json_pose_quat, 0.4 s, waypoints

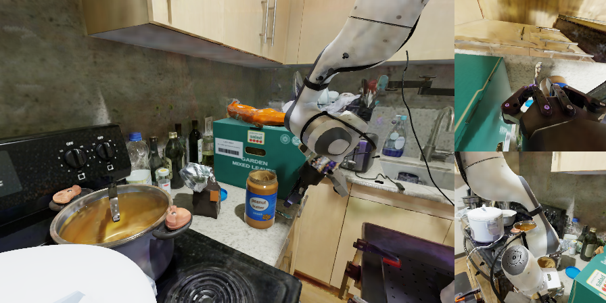R 426 -168 63, 43 5 -90, -12 99 0, 29. Camera 283 485 451, 50 -81 -31, -85 -53 2
{"arm": {"position": [0.426, -0.168, 0.063], "rotation": [0.224, -0.060, 0.973, 0.012], "gripper": 0.029}}

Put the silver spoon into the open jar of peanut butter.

{"arm": {"position": [0.443, -0.173, 0.040], "rotation": [0.226, -0.046, 0.973, 0.010]}}
